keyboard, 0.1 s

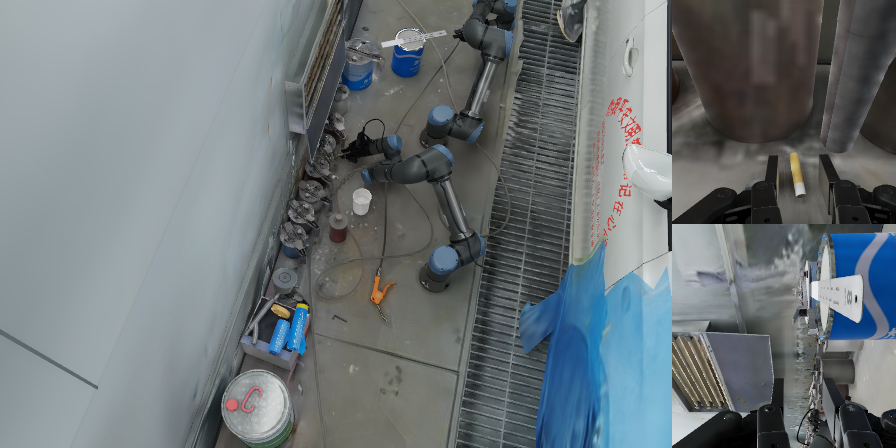R 668 2235 2249, -96 -2 -28, -2 100 -1, 28. L 83 2464 1651, -82 56 15, 18 0 98, 30. Camera 2482, 2 89 45, 100 -2 0

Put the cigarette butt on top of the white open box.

L> r1 x30
